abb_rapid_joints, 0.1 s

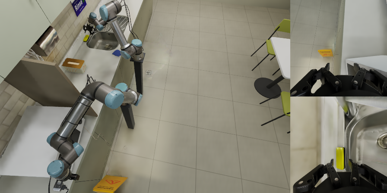R joints 59 -59 103 -162 -73 -118, 714 -497 82, 53 1 -85, -85 -1 -53, 58. L joints 160 -58 76 -120 -95 154, 151 1054 180, 15 19 -97, 98 8 17, 88. Camera -353 928 1293, 10 -47 -87, -98 -21 0
T_ROB_R: MoveAbsJ [58.5,-59.0,103.0,-162.0,-73.2,-118.0], vmax, fine, tool0;
T_ROB_R: g_MoveTo 58.3;
T_ROB_L: MoveAbsJ [160.1,-58.3,75.5,-120.4,-94.5,154.1], vmax, fine, tool0;
T_ROB_L: g_MoveTo 87.5;

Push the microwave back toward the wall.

T_ROB_R: g_MoveTo 58.2;
T_ROB_L: MoveAbsJ [159.9,-58.2,74.9,-120.2,-94.6,153.9], vmax, fine, tool0;
T_ROB_L: g_MoveTo 87.6;
